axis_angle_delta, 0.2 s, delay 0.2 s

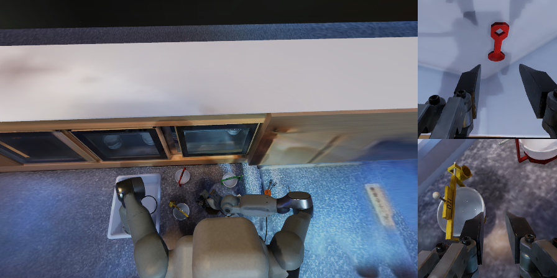R 335 97 183, 26 63 -74, 76 -60 -25, 22. L 341 555 73, 52 35 -78, -58 82 -2, 38. Camera 37 43 1508, 50 -3 -87, -5 -100 1

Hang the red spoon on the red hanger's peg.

right position: 0.0 0.0 0.0; rotation: 0.79 -0.48 -0.38 0.1; gripper: 2.3
left position: 0.5 0.4 -1.0; rotation: 0.56 -0.16 -0.81 2.6; gripper: 3.9
